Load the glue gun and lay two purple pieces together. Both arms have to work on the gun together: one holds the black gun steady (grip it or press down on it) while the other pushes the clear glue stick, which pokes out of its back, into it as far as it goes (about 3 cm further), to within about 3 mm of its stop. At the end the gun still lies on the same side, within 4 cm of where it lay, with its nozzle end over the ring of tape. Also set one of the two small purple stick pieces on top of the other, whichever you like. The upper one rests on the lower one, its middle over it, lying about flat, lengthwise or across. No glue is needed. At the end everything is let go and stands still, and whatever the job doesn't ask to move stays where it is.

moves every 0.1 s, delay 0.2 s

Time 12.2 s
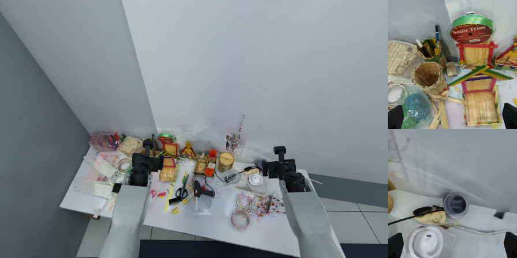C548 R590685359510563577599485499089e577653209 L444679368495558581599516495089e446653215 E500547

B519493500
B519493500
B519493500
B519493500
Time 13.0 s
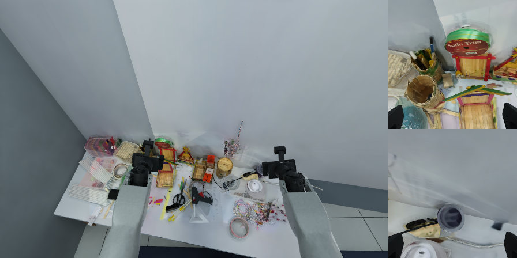C548 R590685359510563577599485499089e577653209 L444679368495558581599516495089e446653215 E500547

B519493500
B519493500
B519493500
B519493500
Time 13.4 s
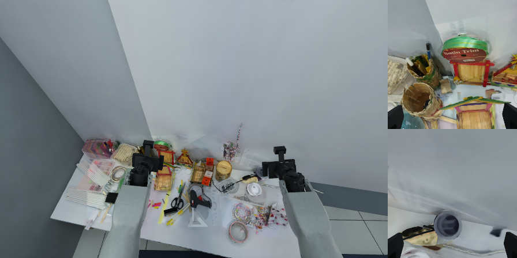C548 R590685359510563577599485499089e577653209 L444679368495558581599516495089e446653215 E500547

B520493500
B515494500
B510496500
B506498500
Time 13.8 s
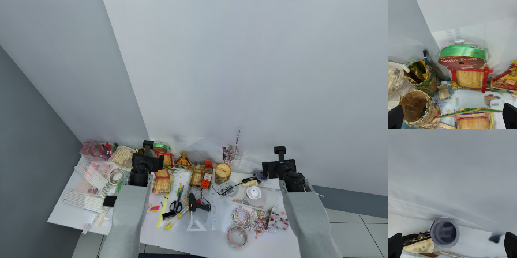C548 R590685359510563577599485499089e577653209 L444679368495558581599516495089e446653215 E500547

hold
hold
hold
hold
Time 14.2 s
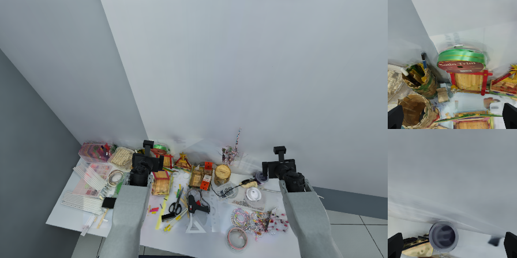C548 R590685359510563577599485499089e577653209 L444679368495558581599516495089e446653215 E500547

R488504494499496500460 L509506490499500499460
R475509489498491500460 L518513480499500499460
R468512486497489501460 L523518474498500498460
R472513484497489500460 L527521471497500498470
R474511485498490499461 L524519473498500498486
